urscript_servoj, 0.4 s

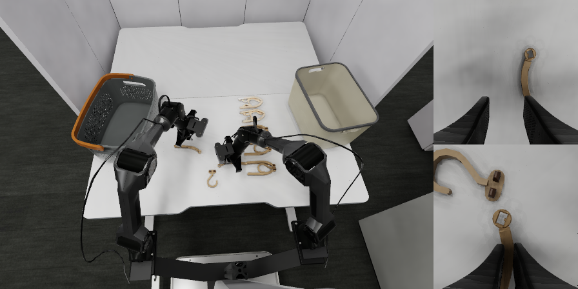R joints 32 121 -76 23 46 -83, 315 -25 42, -5 33 -94, 98 21 2, 10. L joints -19 119 -94 -9 59 98, 417 120 110, 12 -19 -97, -89 42 -19, 31. Camera -117 46 993, 48 -3 -88, -6 -100 0
servoj([0.5606, 2.1046, -1.3347, 0.4009, 0.7949, -1.4553]) # right
rq_move(230) # right
servoj([-0.3400, 2.0708, -1.6352, -0.1639, 1.0324, 1.7175]) # left
rq_move(175) # left

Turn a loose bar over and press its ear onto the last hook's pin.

servoj([0.5678, 2.1358, -1.3683, 0.4488, 0.8617, -1.5567]) # right
rq_move(255) # right
servoj([-0.3397, 2.0708, -1.6352, -0.1642, 1.0334, 1.7178]) # left
rq_move(172) # left
